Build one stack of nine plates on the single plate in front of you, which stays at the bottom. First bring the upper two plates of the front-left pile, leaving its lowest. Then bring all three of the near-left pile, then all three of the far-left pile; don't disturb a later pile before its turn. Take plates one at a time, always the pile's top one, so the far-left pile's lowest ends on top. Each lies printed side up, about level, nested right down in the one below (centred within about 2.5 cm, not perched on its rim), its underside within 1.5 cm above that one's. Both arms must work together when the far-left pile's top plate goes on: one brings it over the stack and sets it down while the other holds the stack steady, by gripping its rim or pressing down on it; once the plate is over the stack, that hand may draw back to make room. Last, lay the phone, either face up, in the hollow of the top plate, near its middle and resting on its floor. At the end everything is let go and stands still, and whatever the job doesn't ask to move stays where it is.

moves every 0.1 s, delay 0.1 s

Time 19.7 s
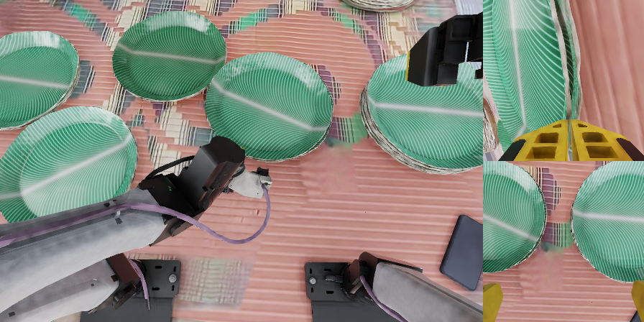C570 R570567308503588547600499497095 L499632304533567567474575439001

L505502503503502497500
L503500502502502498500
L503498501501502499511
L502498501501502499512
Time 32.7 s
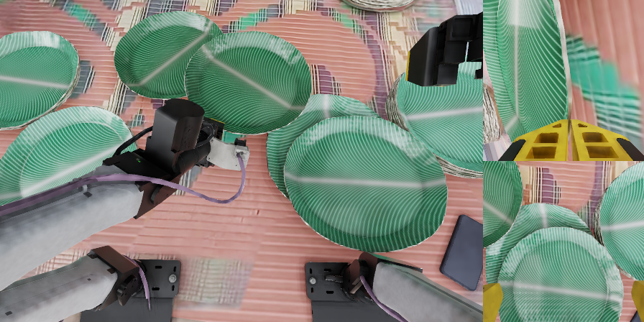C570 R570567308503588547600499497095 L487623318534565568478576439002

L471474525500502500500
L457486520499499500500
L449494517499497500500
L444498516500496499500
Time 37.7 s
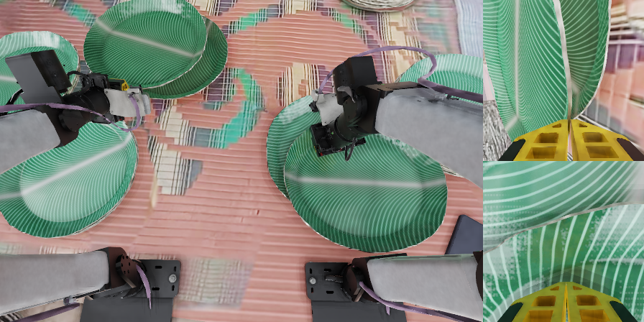C570 R546637313495598518597500523000 L432620341517563576497577437002

R489500521
R489500520
R489500519
R488500519
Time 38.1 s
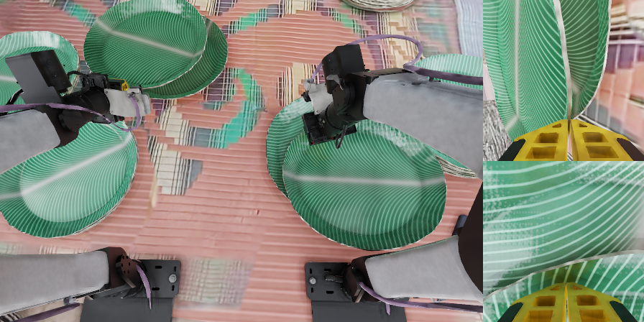C570 R542637320495598520597500523000 L432620341517563576498577437002

R488501518
R488502517
R489502517
R489502516
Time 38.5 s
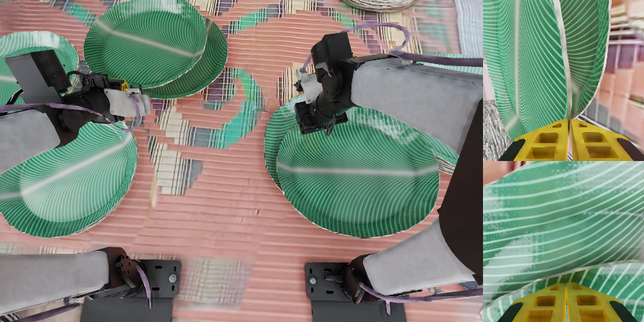C570 R539637327495598520597500523000 L432620341517563576498577437002

R489502516
R488503516
R488503515
R489504514
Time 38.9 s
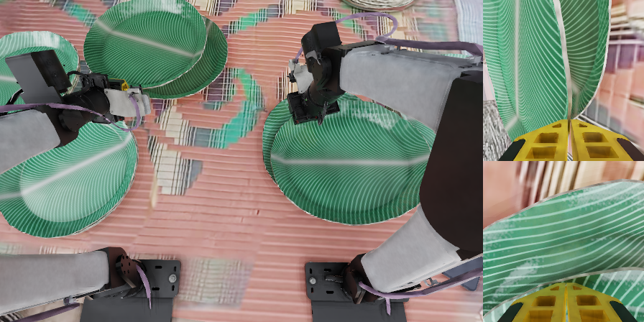C570 R535637333495598521597500523000 L432620341517563576498577437002

R490504512
R494504507498501499500
R497504502497501498500
R499503499497501498500
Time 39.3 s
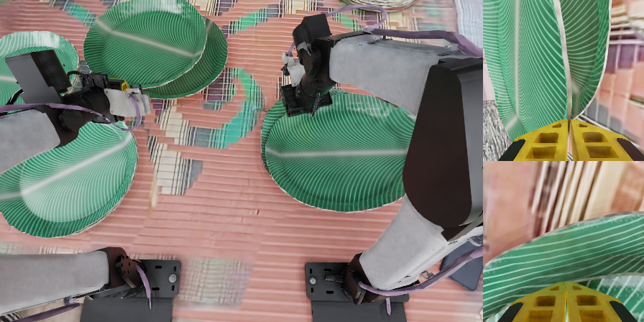C570 R533637336495598521597500523000 L432620341517563576498577437002

R499504498
R499504498
R499504498
R499504498
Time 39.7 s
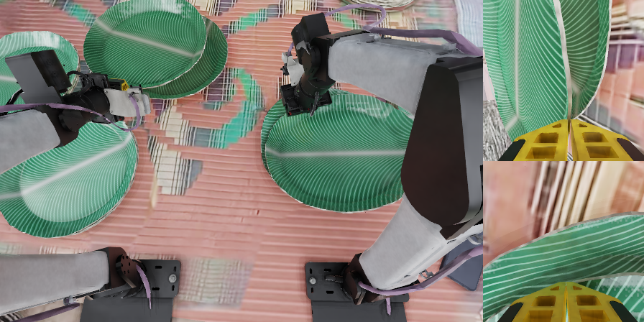C570 R533637336496598520597499522000 L432620341517563576498577437002

R500503498
R500502498
hold
hold
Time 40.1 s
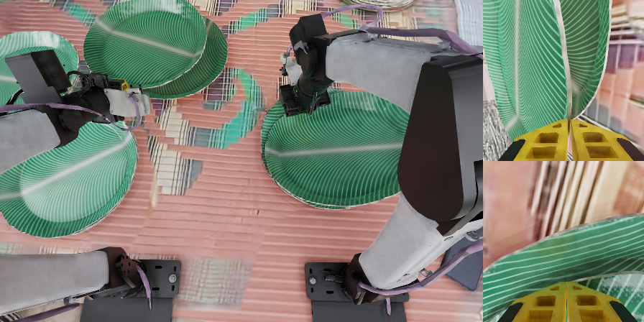C570 R533638336497598519598499522000 L432620341517563576498577437002

hold
R502499498
R503499496
R504497495
R505496494
R506495493
R506494492
R506492492
R506491491
R506489491
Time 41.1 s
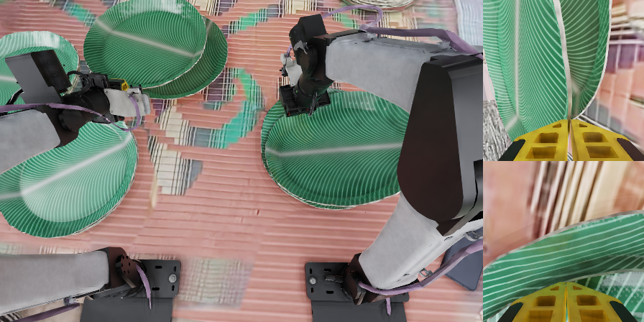C570 R533637335497598518598499522000 L432620341517563576498577437002

R506488492
R506487492
R507486492
R507478492
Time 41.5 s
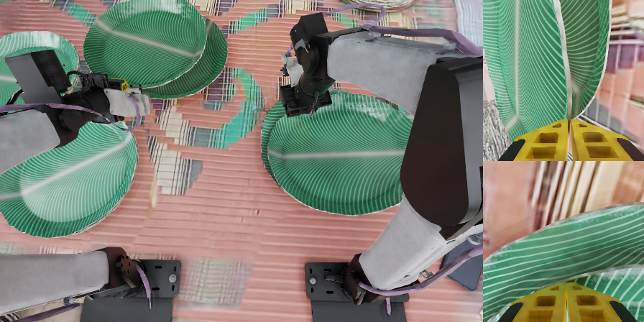C570 R533636334497598518598499522000 L432620341517563576498577437002

R508470492
R514456486501497501514
R519444483502495501509
R531439470502491500528
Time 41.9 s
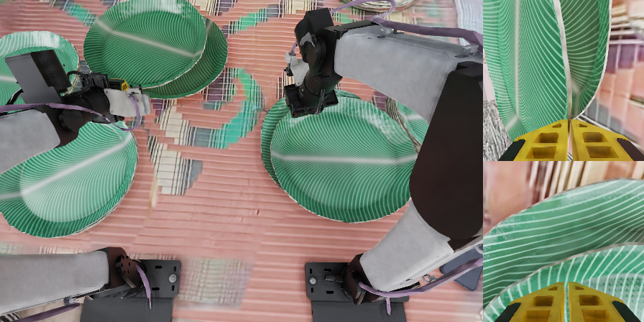C570 R538626330498599516597498523014 L432620341517563576498577437002

R539442457501487500521
R547452443497483499539
R550464433494480498527
R548477428492478498532
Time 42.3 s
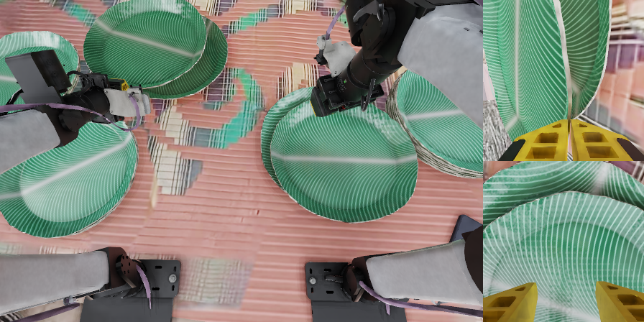C570 R552611319498598517595496531056 L432620341517563576498577437002

R545485427491477498519
R540494428492476499518
R537501431493476499508
R534508434494476499510
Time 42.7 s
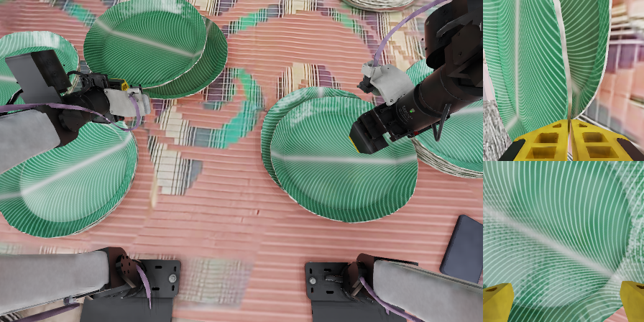C570 R570609296500600508589497546083 L432620341517563576498577437002

R532511437495477500506
R529512443496477500508
R527511447497478500505
R520509458498480500505
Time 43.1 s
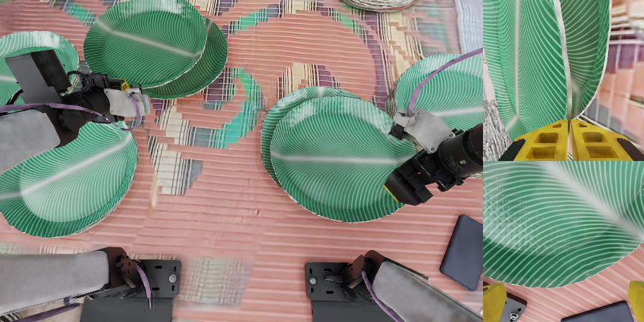C570 R582612278499600503582499557092 L432620341517563576498577437002

R514507466498482499500
R505504479499485499500
R499502487499489500500
R496501492500493501500
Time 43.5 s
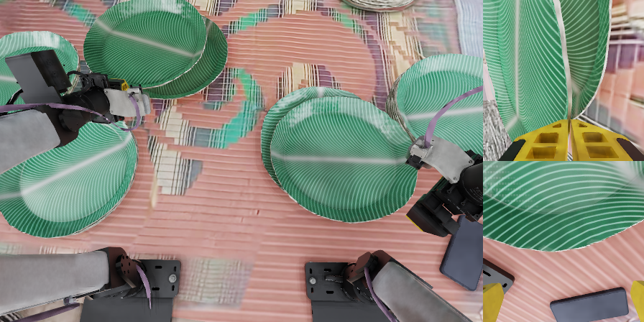C570 R586613273500600501576499565093 L432620341517563576498577437002

R495501493500495501500
R495501493500497501500
R495501493
R495500494
